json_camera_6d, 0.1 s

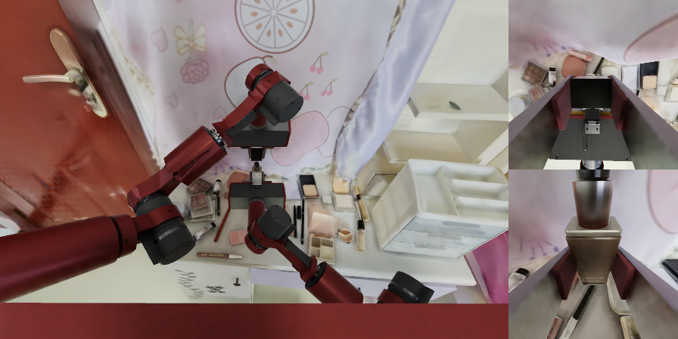R 8 22 800, 1 -49 87, 100 0 -1, 33. L 7 -48 722, -1 43 90, 100 0 1, 33. Base. Head 0 50. Camera 708, 0 -65 -76
{"right": {"position": [0.008, 0.022, 0.800], "rotation": [-0.001, -0.871, -0.492, 1.000, 0.002, -0.006], "gripper": 0.033}, "left": {"position": [0.007, -0.048, 0.722], "rotation": [-0.003, -0.902, 0.433, 1.000, 0.003, 0.012], "gripper": 0.033}, "base": [0.000, 0.000, 0.000], "head": [0.000, 0.872]}

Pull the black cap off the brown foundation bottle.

{"right": {"position": [0.008, 0.022, 0.800], "rotation": [-0.001, -0.871, -0.492, 1.000, 0.002, -0.006], "gripper": 0.000}, "left": {"position": [0.008, -0.053, 0.718], "rotation": [-0.003, -0.904, 0.428, 1.000, 0.001, 0.009], "gripper": 0.000}, "base": [0.000, 0.000, -0.001], "head": [0.000, 0.871]}
